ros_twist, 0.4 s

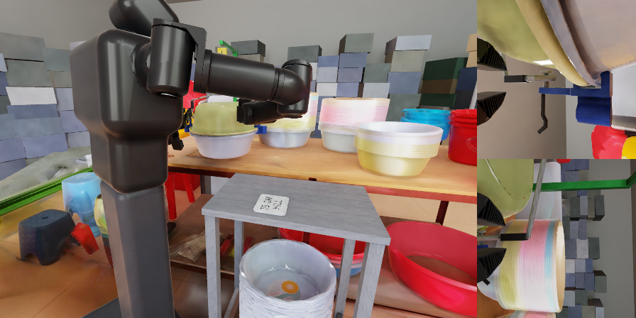R 596 61 294, 85 53 2, 53 -85 -1, 26. L 410 357 262, 79 49 37, -53 85 2, 25. Camera -275 -706 360, 68 68 -28, 71 -71 0

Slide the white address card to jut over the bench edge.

right_twist: {linear: {x: 0.000, y: 0.000, z: 0.000}, angular: {x: 0.00, y: 0.00, z: 0.00}}
right_gripper: {position: 0.026}
left_twist: {linear: {x: -0.002, y: 0.000, z: -0.001}, angular: {x: 0.00, y: 0.00, z: 0.00}}
left_gripper: {position: 0.026}
